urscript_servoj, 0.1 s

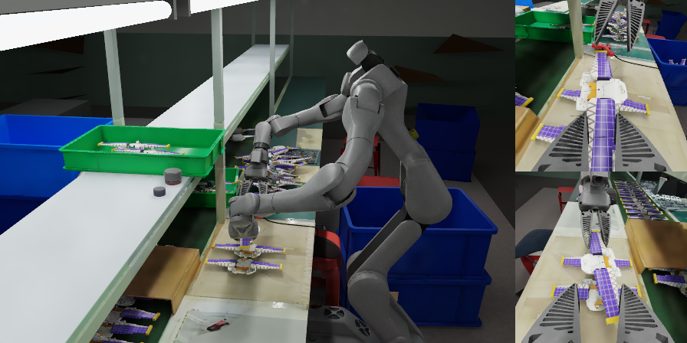R joints -37 -63 -35 -111 21 -17 56, 405 -72 188, 5 71 -70, 100 -2 4, 74. L joints 37 64 42 -100 -28 9 -51, 400 105 133, 8 -74 -67, -98 -17 7, 48. Camera 104 1778 1013, 14 -93 -34, -99 -15 0
servoj([-0.6422, -1.1023, -0.6181, -1.9316, 0.3600, -0.2895, 0.9708]) # right
rq_move(97) # right
servoj([0.6529, 1.1128, 0.7341, -1.7435, -0.4814, 0.1656, -0.8875]) # left
rq_move(154) # left

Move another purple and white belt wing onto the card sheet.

servoj([-0.6720, -1.0905, -0.5745, -1.9552, 0.4336, -0.3962, 0.8726]) # right
rq_move(95) # right
servoj([0.8142, 1.2082, 0.6758, -1.8350, -0.5813, 0.1658, -0.6917]) # left
rq_move(247) # left
